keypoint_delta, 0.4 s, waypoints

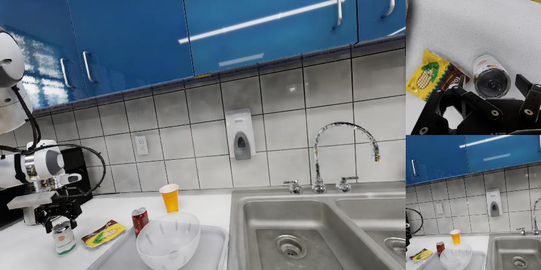R -588 346 567, 1 100 -3, -100 1 -6, 88. Camera 430, -2 11 99, 99 14 0

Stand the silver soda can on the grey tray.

R502507499457500503538498508
